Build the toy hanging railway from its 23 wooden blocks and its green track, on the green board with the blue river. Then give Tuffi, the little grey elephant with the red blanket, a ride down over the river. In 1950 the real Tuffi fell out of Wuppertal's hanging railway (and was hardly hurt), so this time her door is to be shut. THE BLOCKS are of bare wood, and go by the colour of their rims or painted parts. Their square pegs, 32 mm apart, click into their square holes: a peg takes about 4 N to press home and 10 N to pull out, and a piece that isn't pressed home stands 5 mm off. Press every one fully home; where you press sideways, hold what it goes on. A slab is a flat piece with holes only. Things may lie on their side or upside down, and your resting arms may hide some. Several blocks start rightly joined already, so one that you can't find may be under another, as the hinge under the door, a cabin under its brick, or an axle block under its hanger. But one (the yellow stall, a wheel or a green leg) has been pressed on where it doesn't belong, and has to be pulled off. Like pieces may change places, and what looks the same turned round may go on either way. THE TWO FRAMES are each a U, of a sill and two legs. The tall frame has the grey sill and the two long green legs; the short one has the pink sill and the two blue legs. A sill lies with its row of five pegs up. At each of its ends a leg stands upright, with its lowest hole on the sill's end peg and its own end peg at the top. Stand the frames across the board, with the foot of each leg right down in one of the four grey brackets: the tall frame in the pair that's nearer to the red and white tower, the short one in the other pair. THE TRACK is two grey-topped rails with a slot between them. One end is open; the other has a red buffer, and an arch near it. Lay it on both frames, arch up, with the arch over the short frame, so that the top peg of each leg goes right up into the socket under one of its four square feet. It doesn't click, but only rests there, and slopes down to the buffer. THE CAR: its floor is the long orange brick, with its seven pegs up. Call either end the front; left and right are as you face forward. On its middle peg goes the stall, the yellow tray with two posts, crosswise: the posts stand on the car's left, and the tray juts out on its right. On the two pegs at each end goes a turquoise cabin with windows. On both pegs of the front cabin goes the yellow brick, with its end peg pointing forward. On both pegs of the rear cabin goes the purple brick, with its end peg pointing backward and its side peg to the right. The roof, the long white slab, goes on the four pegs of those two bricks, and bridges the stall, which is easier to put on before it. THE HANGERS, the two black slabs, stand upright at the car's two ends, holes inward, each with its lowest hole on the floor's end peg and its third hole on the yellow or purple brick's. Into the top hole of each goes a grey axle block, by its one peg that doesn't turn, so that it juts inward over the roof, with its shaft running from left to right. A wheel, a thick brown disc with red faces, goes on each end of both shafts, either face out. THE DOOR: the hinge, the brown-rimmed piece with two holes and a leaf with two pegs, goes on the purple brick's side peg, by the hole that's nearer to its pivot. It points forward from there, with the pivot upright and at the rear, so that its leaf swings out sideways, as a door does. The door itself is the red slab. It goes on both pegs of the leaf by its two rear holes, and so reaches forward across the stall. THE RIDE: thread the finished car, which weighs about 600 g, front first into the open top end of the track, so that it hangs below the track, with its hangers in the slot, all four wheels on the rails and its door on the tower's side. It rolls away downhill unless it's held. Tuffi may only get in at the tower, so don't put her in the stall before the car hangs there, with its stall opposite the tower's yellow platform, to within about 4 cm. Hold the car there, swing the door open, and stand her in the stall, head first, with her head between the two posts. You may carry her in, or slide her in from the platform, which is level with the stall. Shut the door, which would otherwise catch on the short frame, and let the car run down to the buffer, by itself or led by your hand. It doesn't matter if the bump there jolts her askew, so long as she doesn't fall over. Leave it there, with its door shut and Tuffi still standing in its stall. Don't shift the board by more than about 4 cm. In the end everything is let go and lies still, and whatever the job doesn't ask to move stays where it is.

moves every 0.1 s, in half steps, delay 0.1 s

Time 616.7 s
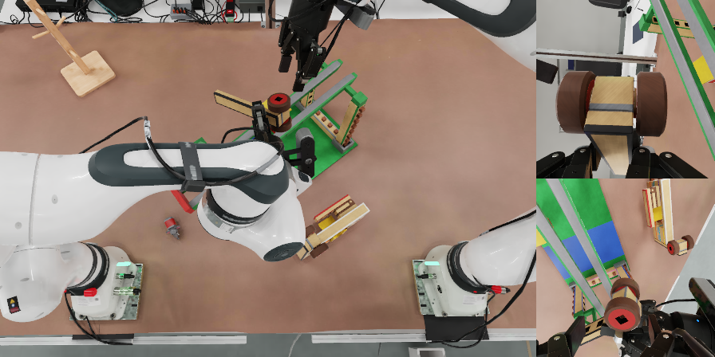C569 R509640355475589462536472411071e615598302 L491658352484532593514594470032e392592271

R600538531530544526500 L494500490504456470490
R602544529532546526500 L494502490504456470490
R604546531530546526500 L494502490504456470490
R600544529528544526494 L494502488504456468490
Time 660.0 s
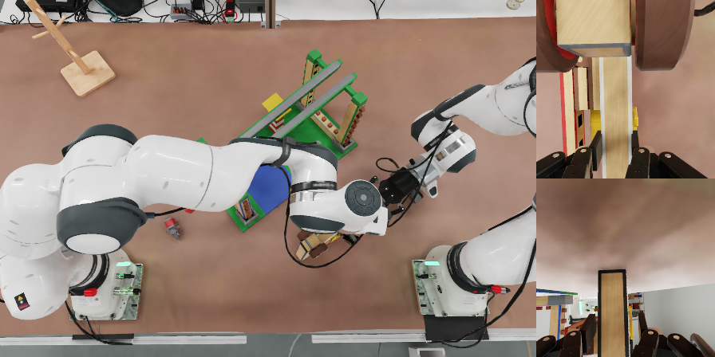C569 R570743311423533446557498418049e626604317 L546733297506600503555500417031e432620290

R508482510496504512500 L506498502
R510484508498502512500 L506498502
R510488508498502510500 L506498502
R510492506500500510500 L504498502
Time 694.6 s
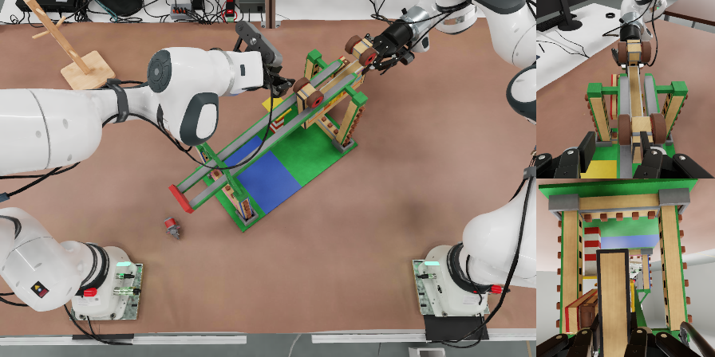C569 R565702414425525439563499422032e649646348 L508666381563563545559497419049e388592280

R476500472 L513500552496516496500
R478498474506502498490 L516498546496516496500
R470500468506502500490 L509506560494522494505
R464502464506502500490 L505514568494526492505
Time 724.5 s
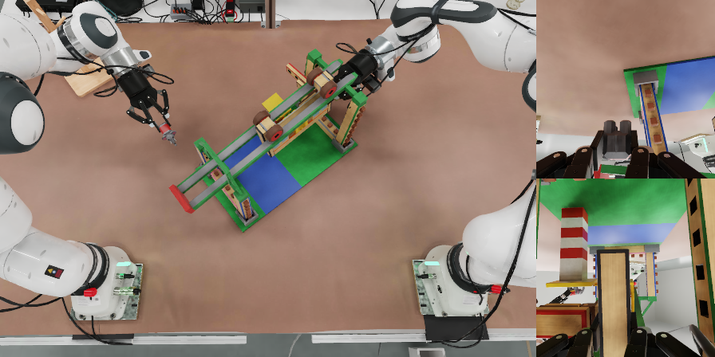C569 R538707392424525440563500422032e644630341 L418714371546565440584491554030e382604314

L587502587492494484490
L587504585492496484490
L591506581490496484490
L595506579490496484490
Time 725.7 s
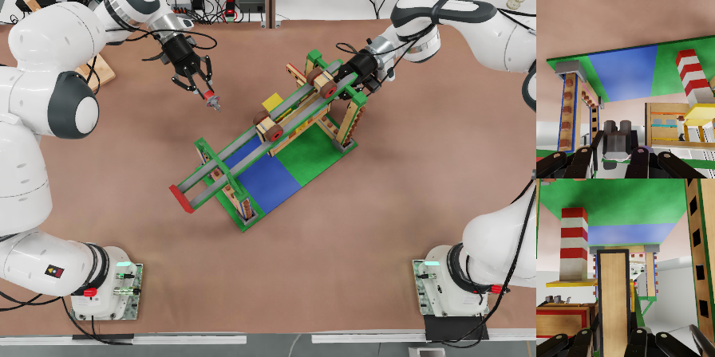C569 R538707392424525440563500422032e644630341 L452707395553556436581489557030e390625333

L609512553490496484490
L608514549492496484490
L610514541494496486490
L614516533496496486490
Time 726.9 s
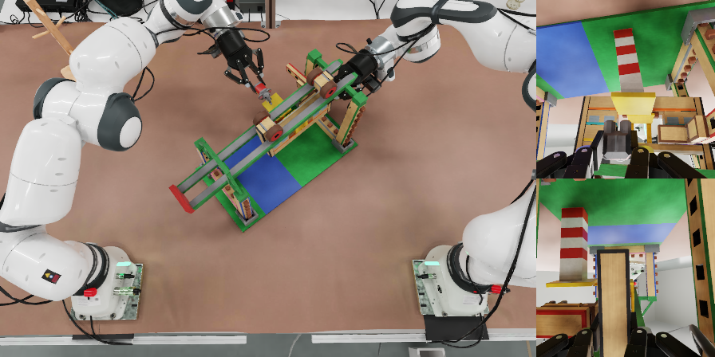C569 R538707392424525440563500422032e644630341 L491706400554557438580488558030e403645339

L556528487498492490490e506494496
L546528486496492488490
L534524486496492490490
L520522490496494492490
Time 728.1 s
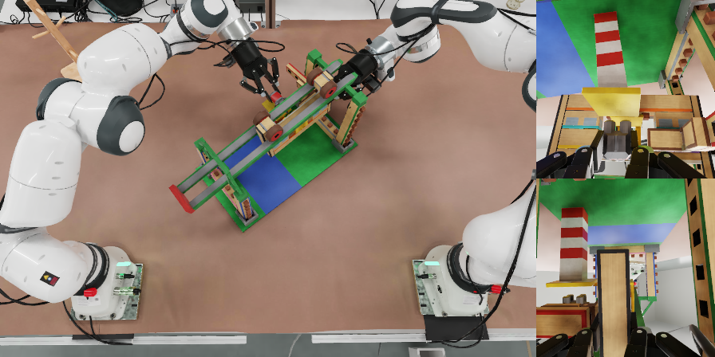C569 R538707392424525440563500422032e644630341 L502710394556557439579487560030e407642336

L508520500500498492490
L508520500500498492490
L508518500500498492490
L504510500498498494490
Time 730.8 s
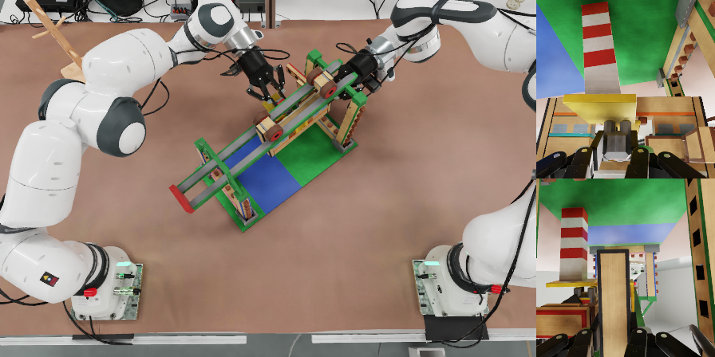C569 R538707392424525440563500422032e644630341 L507714391558554439578485561030e408642335

L502506496
L500504496
L500504496
L500504496
L500502496
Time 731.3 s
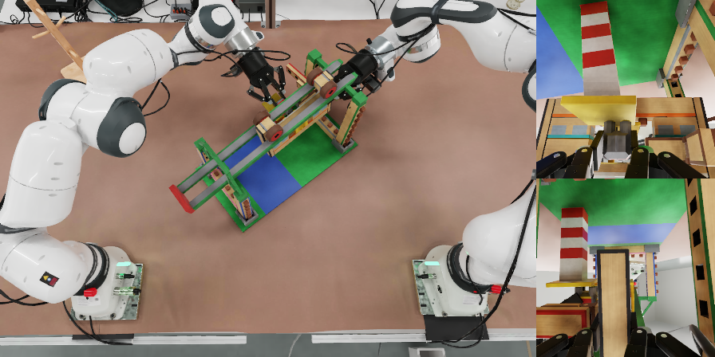C569 R538707392424525440563500422032e644630341 L507714390558554439578484561030e408642335

hold
hold
hold
hold
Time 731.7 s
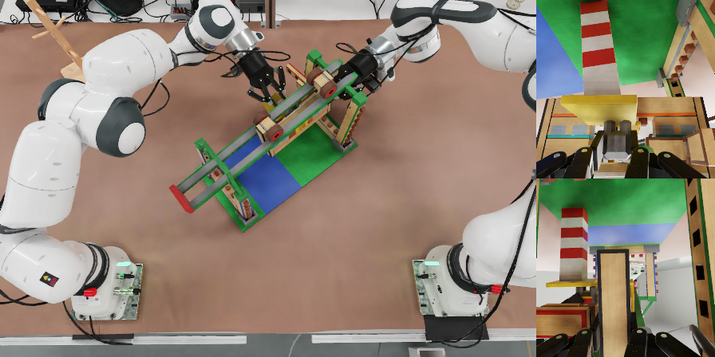C569 R538707392424525440563500422032e644630341 L507714390558554440578484561030e408641335

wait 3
L502502498
L506504494
L510502488
L512502484
L514502482
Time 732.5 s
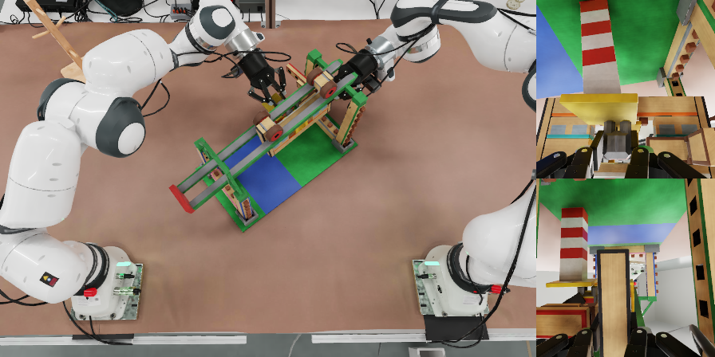C569 R538707392424525440563500422032e644630341 L508714389558554439578484561030e408641335

L514502482
L514502482
L514502484
L514502484
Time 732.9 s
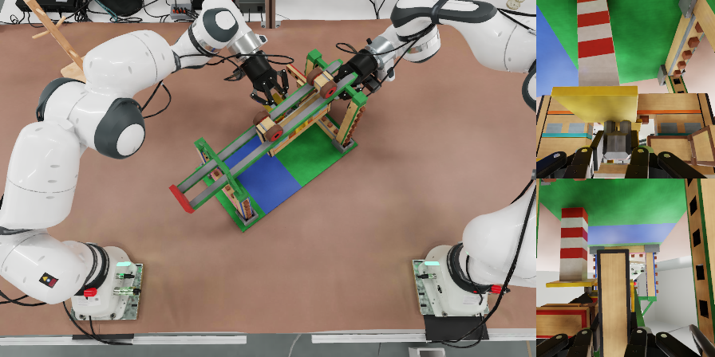C569 R538707392424525440563500422032e644630341 L510714387558555439578484561030e409639333

L514502484
L514502484
L514502486
L514502486
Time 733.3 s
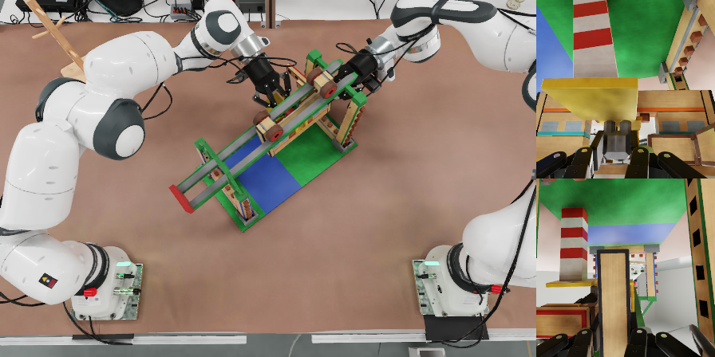C569 R538707392424525440563500422032e644630341 L511714384558555439578484561030e410638332

L514500488
L512498490
L510498490
L510498490
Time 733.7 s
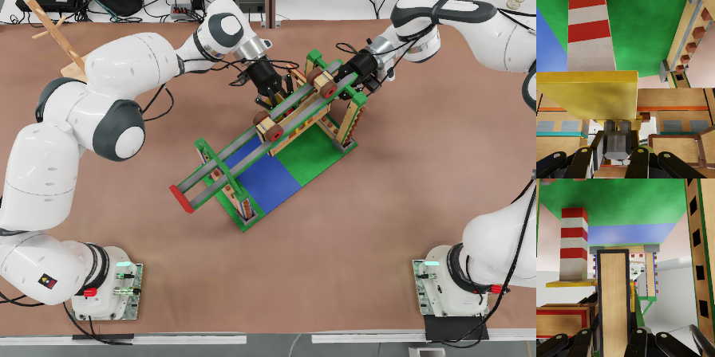C569 R538707392424525440563500422032e644630341 L513715383558555439578484560030e410637332

L510498490
L510498490
L510498490
L508498492
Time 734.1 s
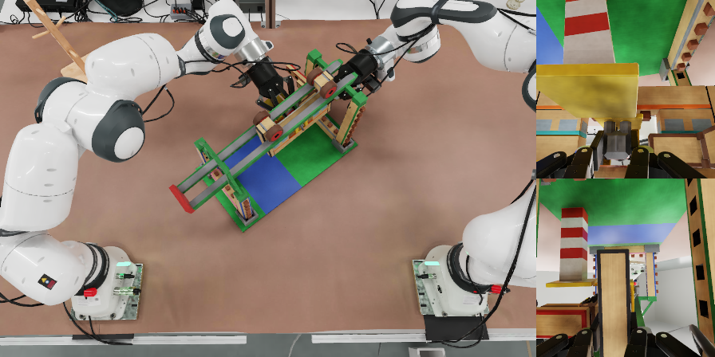C569 R538707391424525440563500422032e644630341 L514715381558555439578485560030e411637331

L508498492
L506498494
L506498496
L506500498
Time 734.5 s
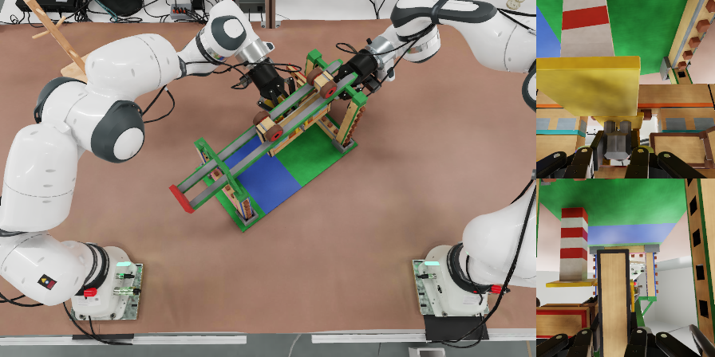C569 R538707391424525440563500422032e644630341 L515715380558555439578485561030e411636330

L506502498
L506502500
L506504500
L506504500
L506504500
L506504500
L506504500
L504504500
L504504500
L502504502
L502504502
L502504502
L502504502
L502504502
L502504502
L502504502
L502504502500498498514
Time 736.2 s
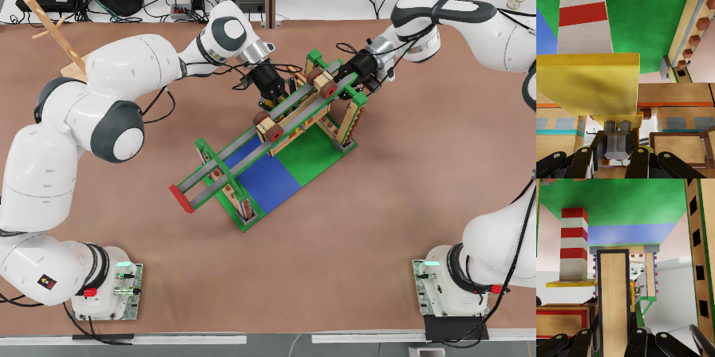C569 R538707392424525440563500422032e644630341 L515715380558554439578484561030e411636330

L502504502500498498510
L500504502500500500510
L498502500500500500506
L500494502
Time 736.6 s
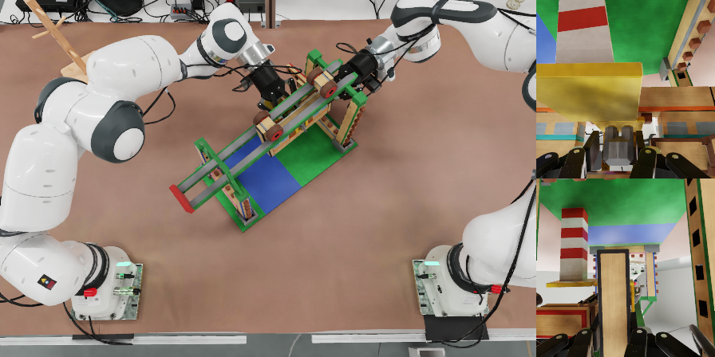C569 R538707392424525440562500422032e644630341 L516716380559554440577484561040e411636330

L498486502
L498486502
L498486502
L498488500
L496488500
L496488500
L498488500
L496488504
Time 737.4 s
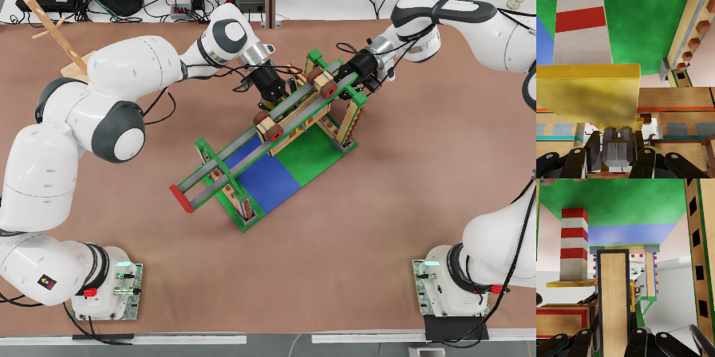C569 R538707392424525440562500422032e644630341 L516716380559554440577484561040e411636330

L494490506
L492494510
L490498512
L488502516
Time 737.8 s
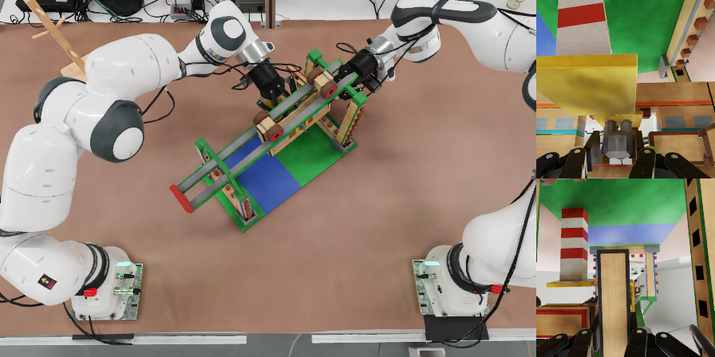C569 R538707392424525440562500422032e644630341 L515714380559554440578483561040e411636331

L486504520
L482506522
L480510524
L478512522
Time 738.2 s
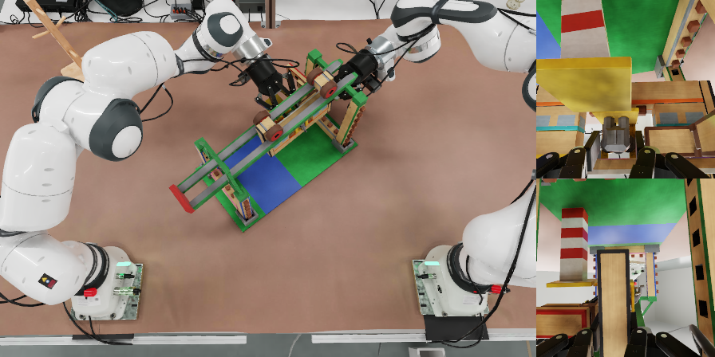C569 R538707392424525440562500422032e644630341 L514712383560553440577482561040e410636331

L476512520
L472512526
L470514530
L470518532
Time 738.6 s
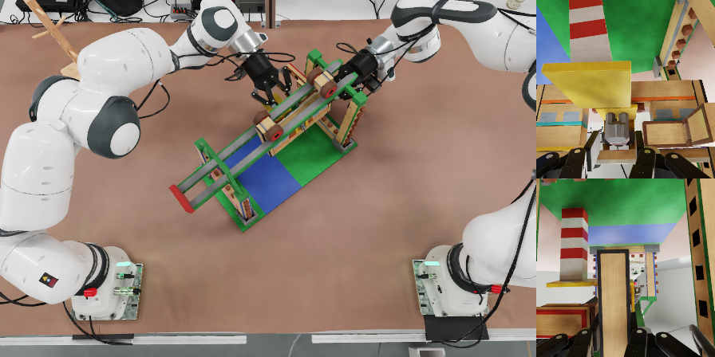C569 R538707392424525440562500422032e644630341 L511710386561553441577482562040e408636332

L472520530498502506500
L476524524498502506500
L480526520498502508500
L482526518500502508500
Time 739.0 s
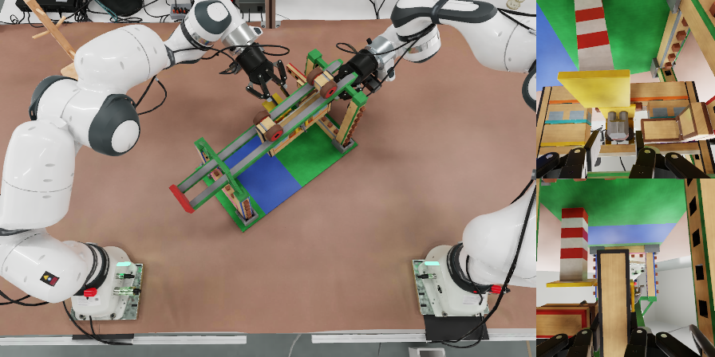C569 R538707392424525440562500422032e644630341 L507708390561552440576481562040e407638334

L484524516500502508500
L482524516500502510500
L482524514500502510500
L484528510498502510500
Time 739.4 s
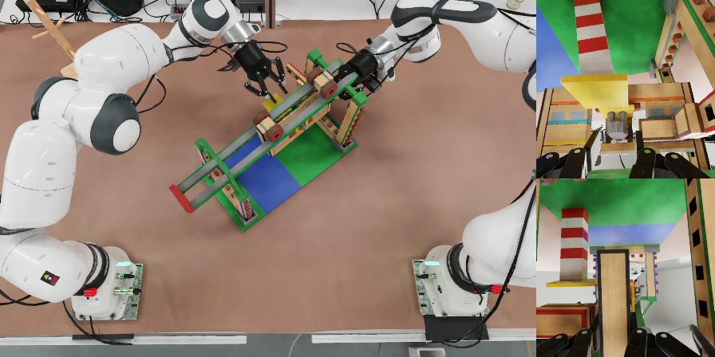C569 R538707392424525440562500422032e644630341 L506707392562552440576480562040e406639335

L488530506498502510500
L490532502498502510500
L490532502498502510500
L490530500500502510500
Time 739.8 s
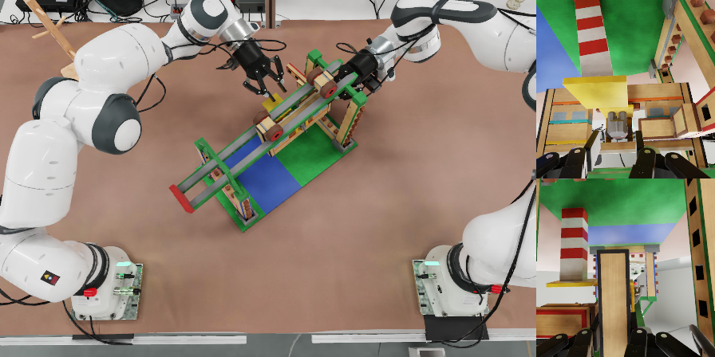C569 R538707392424525440562500422032e644630341 L505708393561552440576480561040e406641336

L492526502500500510500
L496518502500500506500
L500508500
hold
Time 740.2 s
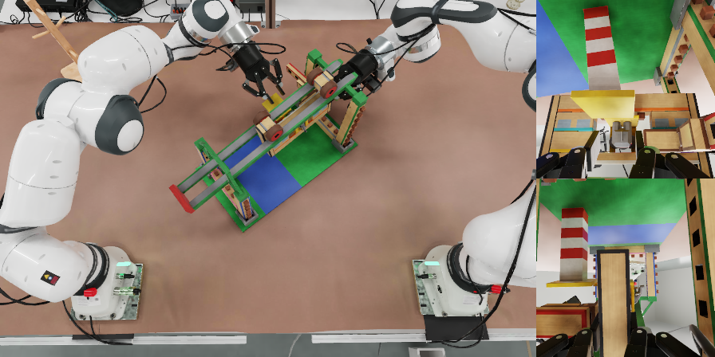C569 R538707392424525440562500422032e644630341 L504711394559553440577484561040e406643336

hold
hold
hold
hold
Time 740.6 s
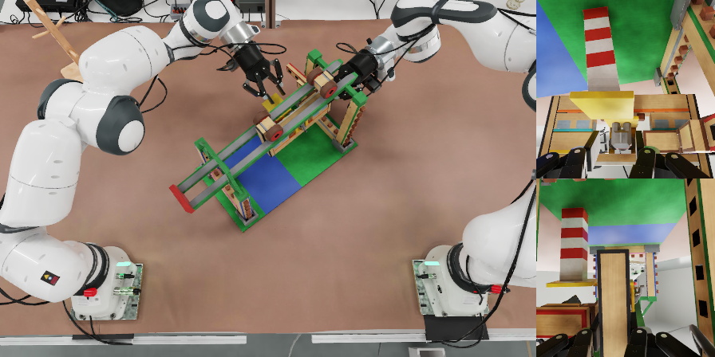C569 R538707392424525440562500422032e644630341 L504711394559554440577484561040e406643336

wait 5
L488498514
L476498528
L464472532500492500500
L458448534500486500500
L468436530500476502500
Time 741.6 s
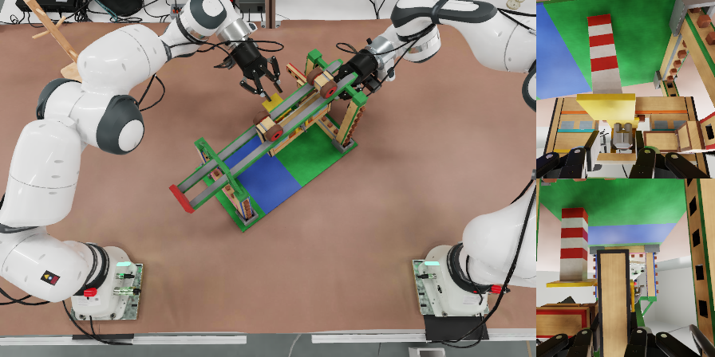C569 R538707392424525440562500422032e644630341 L501710396559555441577484562040e406642336

L482428522502468502500
L498436522504460502500
L510446522506458502500
L516462530506456502507
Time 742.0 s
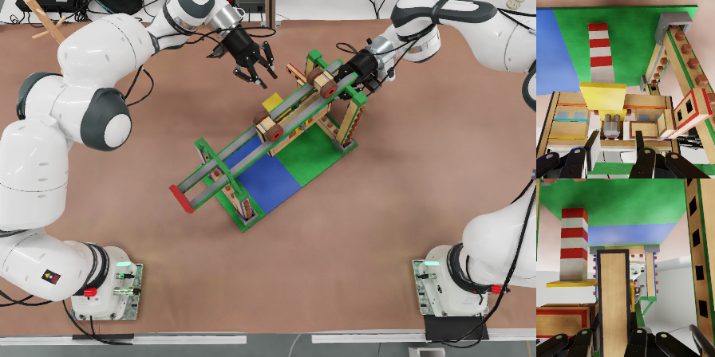C569 R538707392424525440562500422032e644630341 L499702403565559451568484571040e403634334

L518476542506456502507
L517486560504460504509
L513492576502464506500
L509494566500472504500
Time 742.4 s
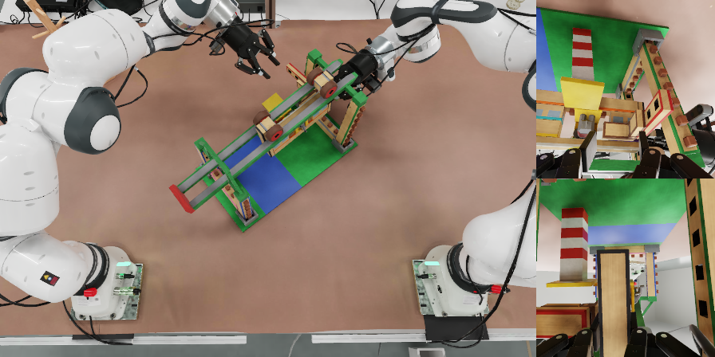C569 R538707392424525440562500422032e644630341 L500698410570563467554483582048e402626329

L517502566498478504500
L529514566498484506500
L541528550498488504500
L548542532500494502500
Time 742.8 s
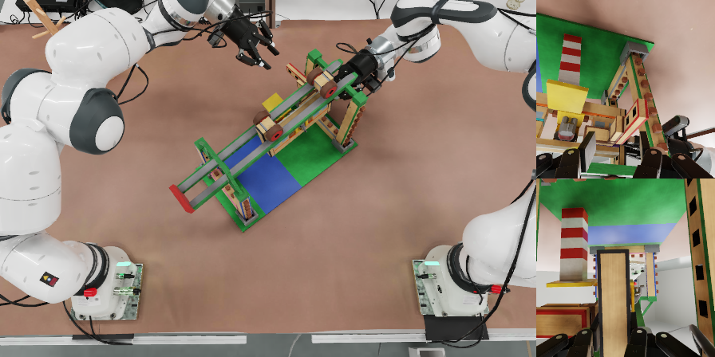C569 R538707392424525440562500422032e644630341 L501697418571566474546485588049e403628330

L544544516
L536538510
L534530508
L532528508
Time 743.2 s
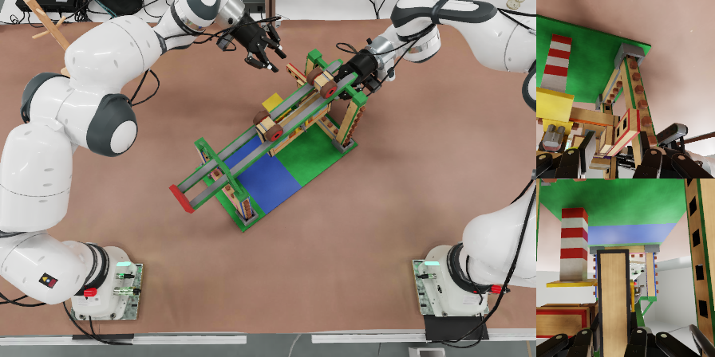C569 R538707392424525440562500422032e644630341 L507702419570566474546486588049e407634332

L536528506
L538532504
L538532502
L534530502
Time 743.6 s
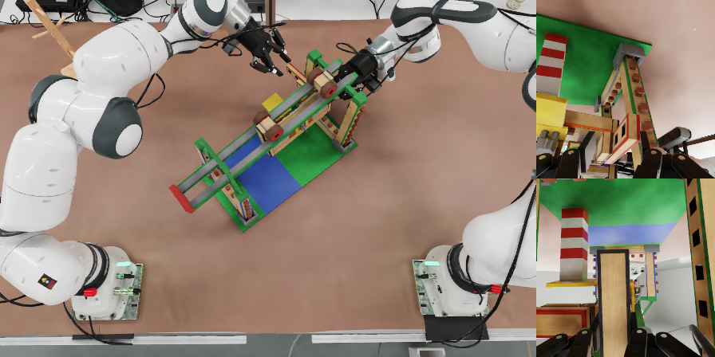C569 R538707392424525440562500422032e644630341 L510706418570567474546486588049e409636332

L524524496
L518520488
L510522482
L502524474
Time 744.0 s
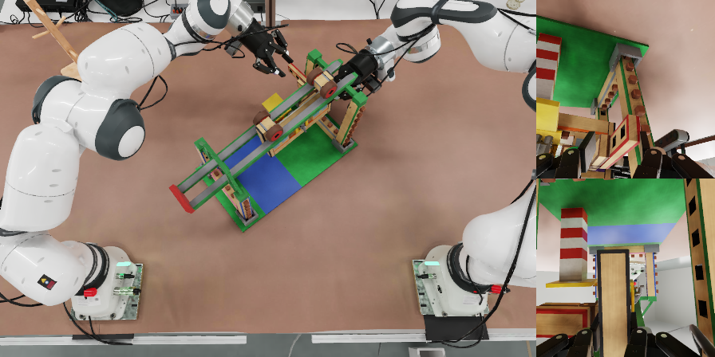C569 R538707391424525440562500422032e644630341 L512707418570567476545485588049e409637332

L490526464
R500500504 L478526454
R500500504 L467528442
R500500506 L457530432
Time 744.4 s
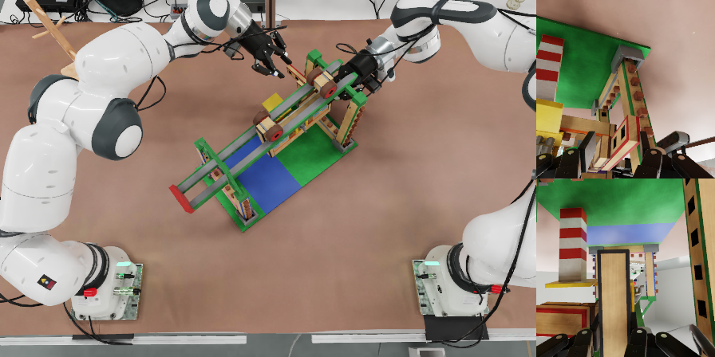C569 R538707391425525439563500422032e644630341 L510708417570568477544485588049e409634331

R500500506 L455532420
R500500506 L455530410
R500500506 L463522410498500494500
R500500506 L469508412500498494500
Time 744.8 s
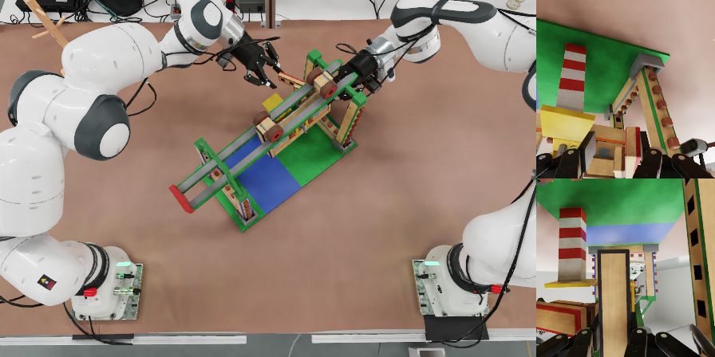C569 R538707391425525439563500422032e644630341 L504712410569568475545487588049e406626327

R500500506 L477500412500498494500
R500500506 L481498410500498494500
R500500506 L489498410502498494500
R500500506 L495500414502498494500
